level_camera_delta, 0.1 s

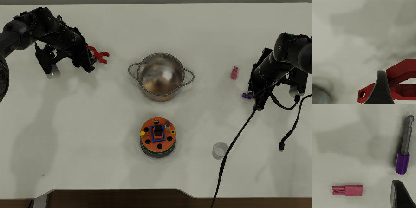R 255 826 370, -13 99 4, -25 1 -97, 27. L -189 829 475, 32 93 19, -54 1 84, 46. Camera 885, 0 93 37, 100 0 0

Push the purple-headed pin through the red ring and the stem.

R500502498499500500501 L500500500500500500494
